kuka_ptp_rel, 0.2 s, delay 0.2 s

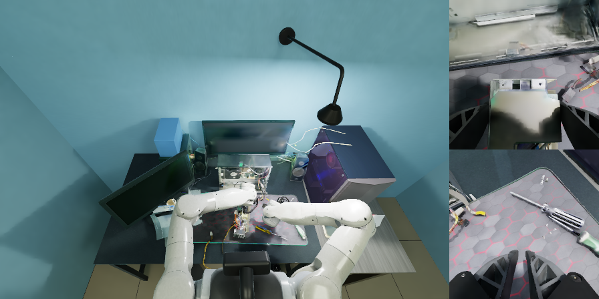R joints -160 44 133 -120 156 -27 -65, 397 -234 85, 39 -29 -87, -57 -82 1, 12. L joints 5 -86 21 -71 -149 21 58, 491 -66 52, 34 -6 -94, -18 -98 0, 68. Camera -50 56 1165, 65 -1 -76, -3 -100 -1

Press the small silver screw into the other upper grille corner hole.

R: PTP_REL {A1 1.03, A2 0.53, A3 -2.40, A4 1.45, A5 1.56, A6 -0.12, A7 2.55}
R: GRIP(10.7)
L: GRIP(26.8)
